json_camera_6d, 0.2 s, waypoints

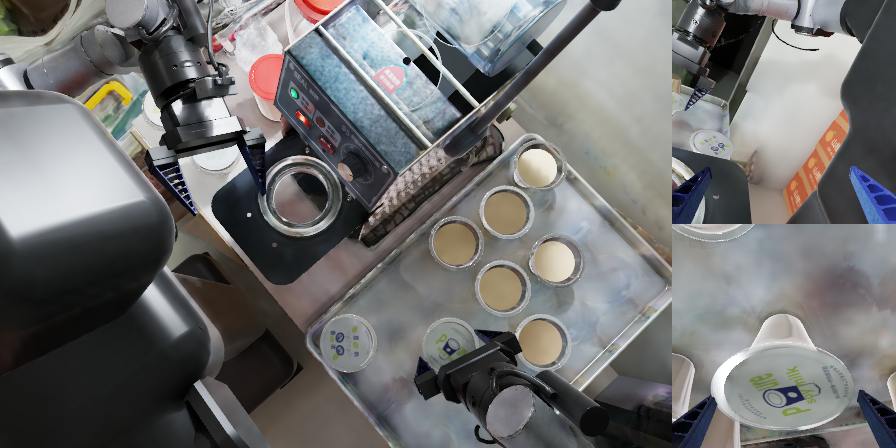R 192 208 840, -11 -7 99, -90 43 -7, 103. L -146 -36 686, 42 89 -15, -78 28 -56, 103. Camera 951, 0 -17 -99
{"right": {"position": [0.192, 0.208, 0.840], "rotation": [0.416, 0.902, 0.114, -0.902, 0.425, -0.071], "gripper": 0.103}, "left": {"position": [-0.146, -0.036, 0.686], "rotation": [0.457, -0.353, -0.816, -0.781, 0.279, -0.558], "gripper": 0.103}}

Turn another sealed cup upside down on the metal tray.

{"right": {"position": [0.193, 0.208, 0.849], "rotation": [0.406, 0.906, 0.116, -0.906, 0.416, -0.077], "gripper": 0.098}, "left": {"position": [-0.146, -0.036, 0.686], "rotation": [0.458, -0.353, -0.816, -0.781, 0.280, -0.559], "gripper": 0.103}}
